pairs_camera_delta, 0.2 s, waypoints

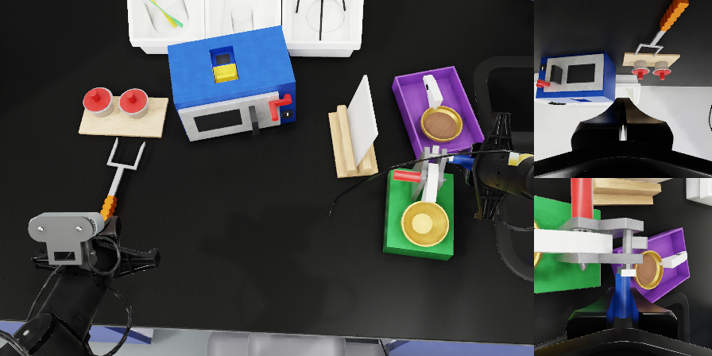R 331 -30 809, -13 -18 97, 8 -98 -17, 15. L -221 70 702, 5 -52 85, -100 1 6, 0. Camera 845, -5 -41 -91

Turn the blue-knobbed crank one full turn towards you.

R: position x=+0 y=+1 z=+0 rotation rx=+0.0 ry=-0.1 rz=+0.1 grip=+19 | L: position x=+0 y=+0 z=+0
